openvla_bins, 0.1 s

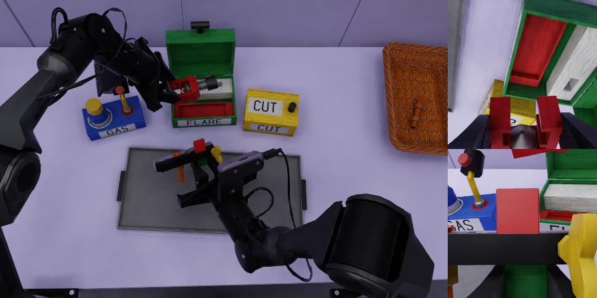R -45 27 800, -48 -62 62, 88 -31 37, 26. L -109 -122 801, 50 29 81, -24 -86 46, 44. Camera 855, 4 -39 -92

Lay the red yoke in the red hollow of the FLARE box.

130 124 123 135 131 121 2 131 128 138 130 124 136 0
